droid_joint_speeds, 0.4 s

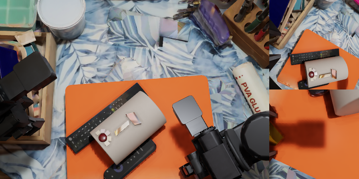R joints -75 -55 118 -131 -129 24 -65, 199 -153 73, 0 0 -100, 41 -91 0, 62. L joints -102 71 -97 -137 110 72 19, 294 190 254, 14 -24 -96, -87 -50 0, 36. Camera 140 1 998, 25 -1 -97, -5 -100 0

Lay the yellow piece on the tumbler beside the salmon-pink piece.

[0.02, 0.02, 0.01, 0.02, 0.02, -0.02, 0.00, 0.63, 0.00, 0.00, 0.00, 0.00, 0.00, 0.00, 0.00, 0.66]
